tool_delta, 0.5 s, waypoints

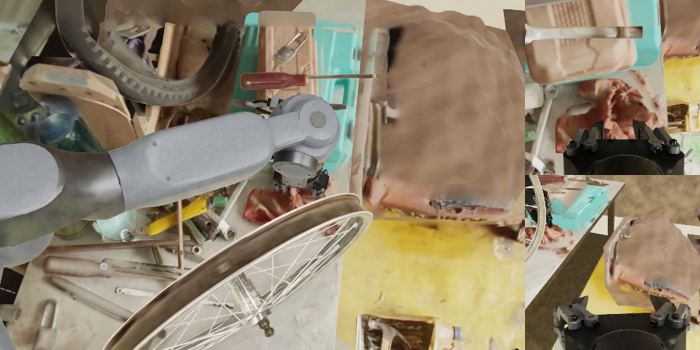R 341 778 46, -10 61 79, 99 -3 14, 90. L 73 850 335, 8 99 8, 98 -6 -21, 40. Camera 911, 0 91 41, 100 0 0

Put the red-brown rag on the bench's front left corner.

L469461424499500500493
